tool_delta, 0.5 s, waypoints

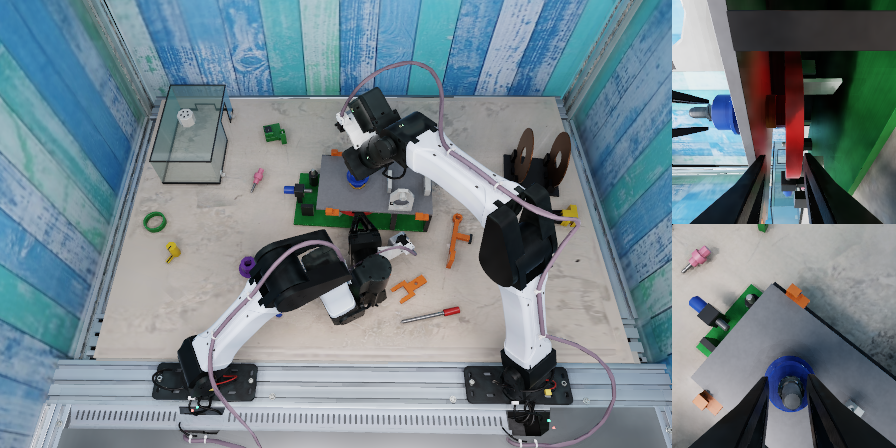R 31 792 602, -31 85 43, 82 0 58, 27. L 41 890 519, -10 3 99, 2 100 -2, 26. Camera 949, -1 87 49, 100 2 0

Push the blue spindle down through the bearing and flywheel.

R498500500501500500499 L496495490501501493502
